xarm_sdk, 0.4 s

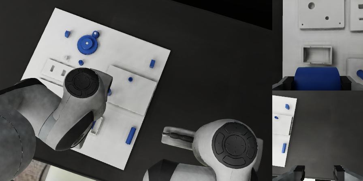R 374 -187 252, 8 0 -100, 5 -100 1, 40. L 384 106 86, -10 2 -99, 99 -9 -10, 57. Camera 268 -56 1109, 21 6 -98, 28 -96 0
right.set_servo_cartesian([373.7, -187.2, 251.9, 179.6, -4.5, 3.0])
right.set_gripper_position(432)
left.set_servo_cartesian([384.0, 105.7, 85.9, -174.2, -0.9, 84.9])
left.set_gripper_position(624)

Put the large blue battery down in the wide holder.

right.set_servo_cartesian([447.1, -99.4, 181.5, 180.4, -9.4, 3.4])
right.set_gripper_position(308)
left.set_servo_cartesian([378.8, 134.3, 71.7, -172.2, -0.4, 84.8])
left.set_gripper_position(508)
